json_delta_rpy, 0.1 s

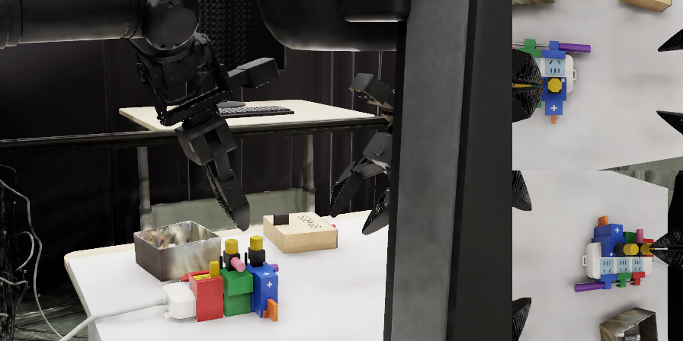R 214 -114 97, 2 61 -79, 100 -3 1, 92. L 210 62 129, -2 -39 -92, -100 3 1, 0. Camera -599 405 400, 89 -40 -21, -41 -91 0

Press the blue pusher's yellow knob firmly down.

{"left": {"position": {"x": -0.8, "y": -6.0, "z": -2.2}}}
